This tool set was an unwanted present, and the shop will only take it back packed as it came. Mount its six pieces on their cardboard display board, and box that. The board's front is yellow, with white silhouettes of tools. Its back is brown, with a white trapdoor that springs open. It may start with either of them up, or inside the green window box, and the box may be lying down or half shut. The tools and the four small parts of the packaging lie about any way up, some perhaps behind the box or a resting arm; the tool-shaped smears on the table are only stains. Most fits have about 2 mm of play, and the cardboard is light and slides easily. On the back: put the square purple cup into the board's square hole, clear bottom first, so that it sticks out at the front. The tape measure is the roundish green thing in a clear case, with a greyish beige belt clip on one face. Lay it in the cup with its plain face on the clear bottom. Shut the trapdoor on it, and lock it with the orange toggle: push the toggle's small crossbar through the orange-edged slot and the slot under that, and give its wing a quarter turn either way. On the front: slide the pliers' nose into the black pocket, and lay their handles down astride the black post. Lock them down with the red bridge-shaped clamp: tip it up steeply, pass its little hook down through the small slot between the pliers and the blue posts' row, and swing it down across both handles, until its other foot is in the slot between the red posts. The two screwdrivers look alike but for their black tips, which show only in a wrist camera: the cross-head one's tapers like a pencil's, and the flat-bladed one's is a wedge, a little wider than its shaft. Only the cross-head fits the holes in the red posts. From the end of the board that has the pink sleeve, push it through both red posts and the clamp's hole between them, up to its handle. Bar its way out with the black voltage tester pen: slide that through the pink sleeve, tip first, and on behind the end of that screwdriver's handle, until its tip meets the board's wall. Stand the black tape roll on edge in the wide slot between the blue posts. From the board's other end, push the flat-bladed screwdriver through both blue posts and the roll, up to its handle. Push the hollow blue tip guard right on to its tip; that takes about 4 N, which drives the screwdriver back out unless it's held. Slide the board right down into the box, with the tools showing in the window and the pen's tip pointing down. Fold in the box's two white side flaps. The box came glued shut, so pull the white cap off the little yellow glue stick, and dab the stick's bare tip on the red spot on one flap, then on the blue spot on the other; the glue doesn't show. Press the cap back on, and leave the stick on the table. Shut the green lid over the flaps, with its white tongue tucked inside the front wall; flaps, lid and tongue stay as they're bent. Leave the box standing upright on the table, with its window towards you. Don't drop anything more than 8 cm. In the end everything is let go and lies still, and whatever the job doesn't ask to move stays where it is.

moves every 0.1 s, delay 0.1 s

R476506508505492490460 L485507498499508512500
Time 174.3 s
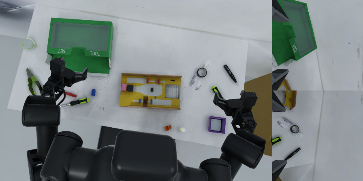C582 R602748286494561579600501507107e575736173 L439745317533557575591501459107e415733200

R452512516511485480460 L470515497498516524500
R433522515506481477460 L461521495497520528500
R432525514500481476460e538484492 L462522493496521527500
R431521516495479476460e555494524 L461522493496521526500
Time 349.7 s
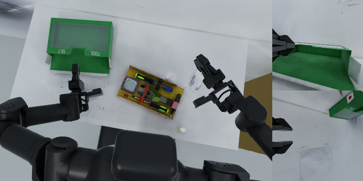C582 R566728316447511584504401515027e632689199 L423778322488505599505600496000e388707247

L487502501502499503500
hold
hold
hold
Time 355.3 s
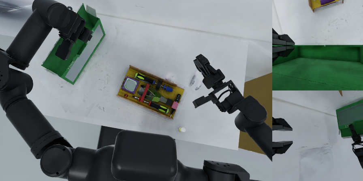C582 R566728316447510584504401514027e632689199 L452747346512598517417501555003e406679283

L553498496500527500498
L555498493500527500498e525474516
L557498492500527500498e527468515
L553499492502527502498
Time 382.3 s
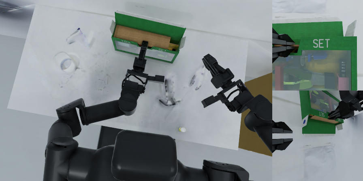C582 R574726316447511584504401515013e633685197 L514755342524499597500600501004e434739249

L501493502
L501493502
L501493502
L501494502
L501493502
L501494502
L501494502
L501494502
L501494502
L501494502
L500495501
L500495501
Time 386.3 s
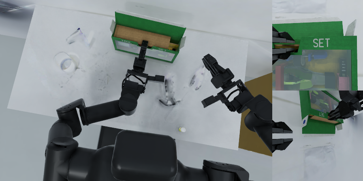C582 R574726316447511584504401515013e633685197 L514755342524498597500600502013e434739249

L498499493
L499499493
L499499493e496498504
L499500493e495497504
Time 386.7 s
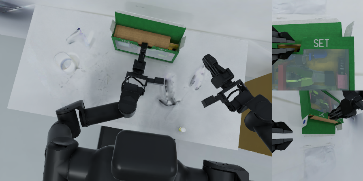C582 R574726316447511584504401515013e633685197 L513755339524499597500600501013e433739248

L500498495
L500498494
L499498494
L499499493
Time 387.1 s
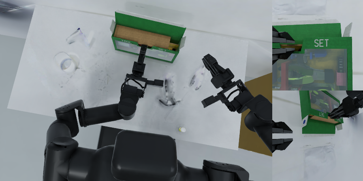C582 R574726316447511584504401515013e633685197 L513755337524499597500600502013e432738248

L498500493
L499500493
L499499494
L500499496e497498504
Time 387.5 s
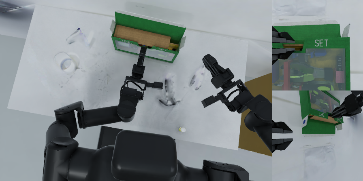C582 R574726316447511584504401515013e633685197 L512755334524498597500600502013e431739247

Le498498505
L501497500
L500497501
L500498501
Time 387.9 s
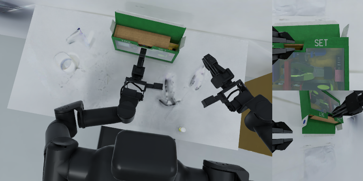C582 R574726316447511584504401515013e632687198 L512755334524499597500600502013e426736247

L500498500
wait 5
R496509509489503509500 L477493499488502492500
R492518518477505517500 L454487498476504485500
R489519522475506520500 L440480506474502482500
R491518524475507519500 L439479513474501482500e433457498
R491519524475509519500 L436478517473500483500e437449500
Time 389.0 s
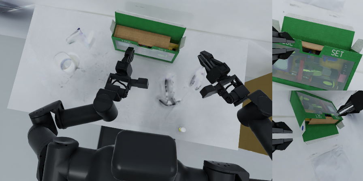C582 R571734322449527582527415545013e629696201 L495753334531526591519592467013e409729245

R490518525475511519500 L434475519473500484500
R489518524475512518500 L437474525474499484500
R489517524476512517500 L441477531474497485500e467447505
R493508515487507510500e484521516 L462484549474495487500e496473532
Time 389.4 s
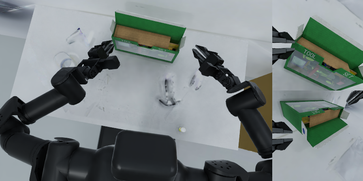C582 R567744333453546575559453566013e623708209 L470747341543557570540558429013e390710247

R496499506498502503500e492510504 L479486567475493490500
L495487547487495494500
L500490518498498498500
hold
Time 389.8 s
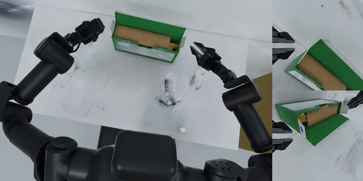C582 R566744335453547575561456566013e620712212 L464743358545567559548538421013e393706257

hold
hold
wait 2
R494500502500501500486 L506501503500501500488
R487500504499501500486 L513501506500502500488
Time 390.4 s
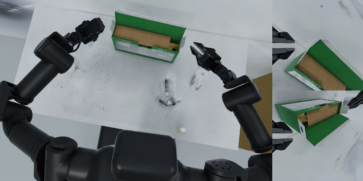C582 R566744335454547575561456565010e620712212 L465743358545567559548537421010e394706258

R482498505499500500494 L517498505500502500495
R482496505 L517497502
R482495505 L517495499
R482495504 L517493497
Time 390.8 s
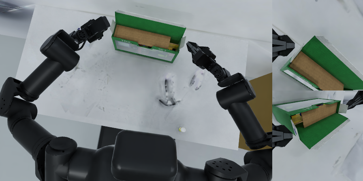C582 R560744337455548575562457565000e617715215 L471744359545568557547536420000e397708261

R483496504 L518493497
R482497504 L518495497
R482500504 L519498497
R482502504 L518500497
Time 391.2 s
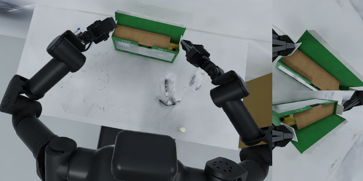C582 R554743338455548575562456565000e614717219 L477743358545568557547537420000e401710264

R484506503 L517504496
R485509503 L516507497
R488513502499500499500 L514510497
R489515502 L511513497e504503501
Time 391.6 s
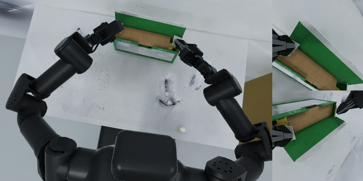C582 R547745340454547575562456565000e611719222 L484745356546568558547537420000e404713265

R494510501 L505509498e500500500
R498504500 L502503499
L500498502
L500498501
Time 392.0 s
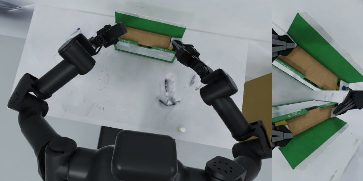C582 R545748340455548575562456565000e610720223 L486748355546568557546537419000e405713265

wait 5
R505484491 L495481495
R510468483 L490464488
R515475465496494499500 L495464481495503489500
R517493448492488497500 L503476473488505478500
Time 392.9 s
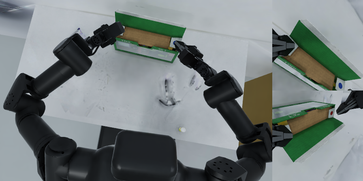C582 R548741334453550573560457567000e614716219 L484740351549568555547534418000e402711264

R520510440491485496500 L503493471483505475500
R518518437490484496500e527464459 L505501472481506475500
R520524435488483496500e523461463 L505506473478506476500e490500484
R518523434489482497500 L506506473477507477500e491497490
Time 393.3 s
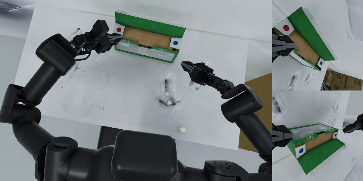C582 R555744310441561553541465584000e626702205 L488735338576556533543494410000e398713256

R520524435489483497500 L505506474477509479500
R520525435488483497500 L507507472476510480500
R520524435489482497500 L508506473475510482500e505502505
R520524435489482498500 L508506473474512483500e507501509
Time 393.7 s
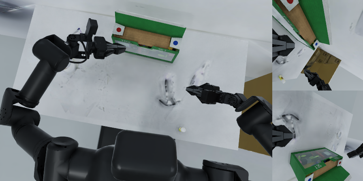C582 R561753283432569527515477596000e633683197 L491736326593535504521452415000e397714255

R519525433488482499500 L508505473474514485500
R519525433488482499500 L509505473474515486500
R519524434489482500500 L510504473474516487500
R519523435489483500500 L510504473474517489500
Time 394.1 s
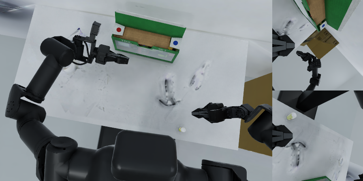C582 R569762256430571497487492599000e634671197 L495738313596509474490422438000e402716259

R511514462493491500500 L506503485485510494500
R503505489497498500500 L503503498497503499500
L500501502
hold
